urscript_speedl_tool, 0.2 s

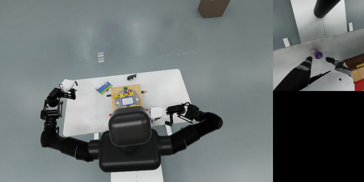R 117 1107 354, -20 97 -16, -98 -18 11, 30, tips -3 141 199, -2 174 211, -20 118 166, -41 123 160, -62 131 156. L -498 977 581, 23 93 29, 12 -32 94, 31, tips 13 118 202, 14 169 216, 27 115 170, 49 119 164, 70 124 158. Camera 1151, -1 87 49, 100 1 0

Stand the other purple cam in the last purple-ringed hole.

speedl(in_tool([0.001, -0.004, 0.026, 0.00, 0.00, 0.00]), a=5) # right
rq_move(155) # right
set_thumb([0.000, 0.000, 0.000]) # right
set_index([0.000, 0.000, 0.000]) # right
set_middle([0.000, 0.000, 0.000]) # right
set_ring([0.000, 0.000, 0.000]) # right
set_little([0.000, 0.000, 0.000]) # right
speedl(in_tool([0.000, 0.000, 0.000, 0.00, 0.00, 0.00]), a=5) # left
rq_move(175) # left
set_thumb([0.000, 0.000, 0.000]) # left
set_index([0.000, 0.000, 0.000]) # left
set_middle([0.000, 0.000, 0.000]) # left
set_ring([0.000, 0.000, 0.000]) # left
set_little([0.000, 0.000, 0.000]) # left
